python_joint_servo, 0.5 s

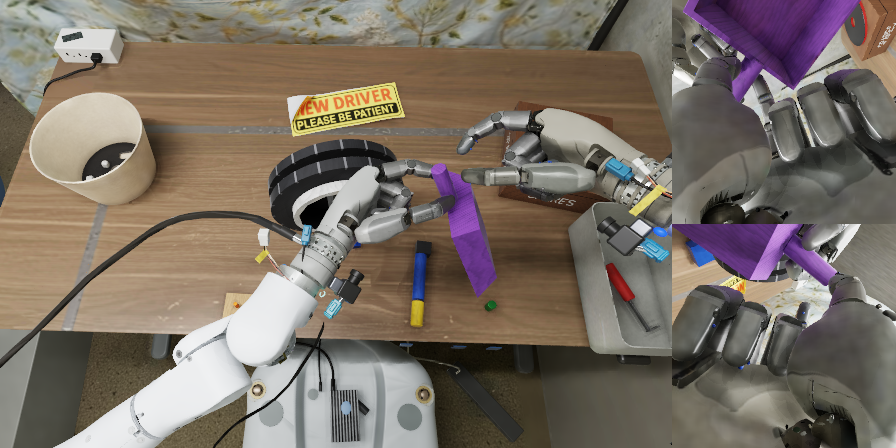R joints -59 -33 25 -148 8 -55 56, 434 -149 394, -7 90 -44, -96 6 29, 32, tips -37 -152 234, -34 -193 235, -9 -152 134, 12 -153 130, 32 -156 123. L joints 54 35 41 -137 -27 17 26, 418 -133 352, -3 -100 6, 95 -5 -31, 15, tips -50 156 225, -51 182 227, -23 155 128, -2 156 126, 18 165 120. Camera 163 4 823, 41 0 -91, 0 -100 0
right.servo_j([-1.034, -0.573, 0.445, -2.589, 0.140, -0.962, 0.983])
right.gripper.move(0.032)
right.move_thumb(-0.037, -0.152, 0.234)
right.move_index(-0.034, -0.193, 0.235)
right.move_middle(-0.009, -0.152, 0.134)
right.move_ring(0.012, -0.153, 0.130)
right.move_little(0.032, -0.156, 0.123)
left.servo_j([0.950, 0.611, 0.720, -2.399, -0.471, 0.291, 0.447])
left.gripper.move(0.015)
left.move_thumb(-0.050, 0.156, 0.225)
left.move_index(-0.051, 0.182, 0.227)
left.move_middle(-0.023, 0.155, 0.128)
left.move_ring(-0.002, 0.156, 0.126)
left.move_little(0.018, 0.165, 0.120)

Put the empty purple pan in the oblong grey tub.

right.servo_j([-1.040, -0.565, 0.421, -2.605, 0.133, -0.970, 0.964])
right.gripper.move(0.035)
left.gripper.move(0.000)
